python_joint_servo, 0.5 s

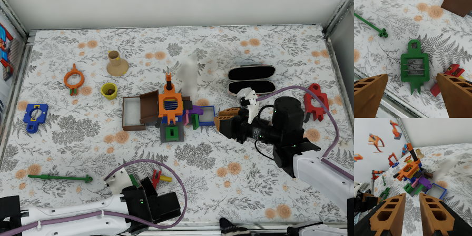R joints 11 82 32 22 -47 6, 324 -119 144, 45 83 -33, 70 -56 -44, 24. L joints -73 88 45 -56 -31 -105, 136 144 45, 43 29 -86, 52 -86 -3, 90. Camera 5 -2 845, 42 0 -91, -1 -100 -1
right.servo_j([0.193, 1.432, 0.552, 0.392, -0.813, 0.108])
right.gripper.move(0.024)
left.servo_j([-1.274, 1.534, 0.786, -0.984, -0.550, -1.839])
left.gripper.move(0.090)

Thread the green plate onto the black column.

left.servo_j([-1.214, 1.569, 0.717, -0.814, -0.552, -1.783])
